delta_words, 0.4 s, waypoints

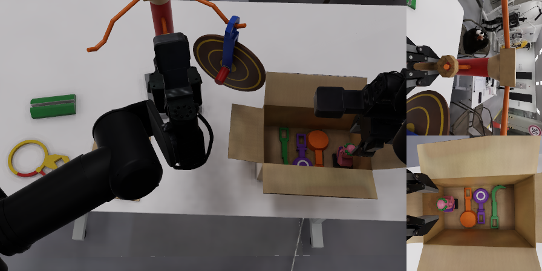R 315 731 312, 0 100 1, 8 -1 100, 41. L -64 611 428, -18 37 91, 98 0 20, 14. Camera 861, 0 91 40, 100 0 0

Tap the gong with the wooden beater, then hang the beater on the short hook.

R right 0 tipaway 0 open 1 L down 1 tipaway 0 open 26
